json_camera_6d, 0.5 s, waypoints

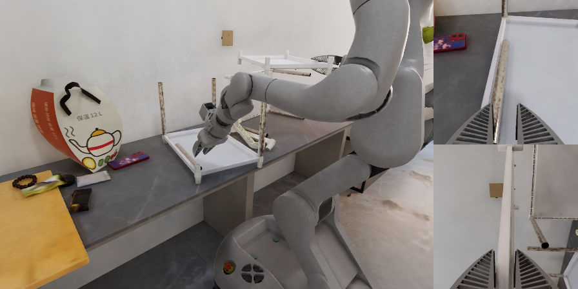R 443 -373 1169, -85 -28 44, -7 90 43, 29. L -64 31 985, -36 46 81, 84 -21 49, 34. Camera 503, 0 -92 -39
{"right": {"position": [0.443, -0.373, 1.169], "rotation": [0.516, -0.335, 0.788, -0.073, 0.900, 0.430], "gripper": 0.029}, "left": {"position": [-0.064, 0.031, 0.985], "rotation": [-0.403, -0.859, 0.315, 0.843, -0.214, 0.494], "gripper": 0.034}}

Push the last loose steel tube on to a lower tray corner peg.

{"right": {"position": [0.443, -0.372, 1.170], "rotation": [0.515, -0.335, 0.789, -0.073, 0.900, 0.430], "gripper": 0.000}, "left": {"position": [-0.065, 0.059, 1.000], "rotation": [-0.395, -0.862, 0.319, 0.849, -0.210, 0.485], "gripper": 0.034}}
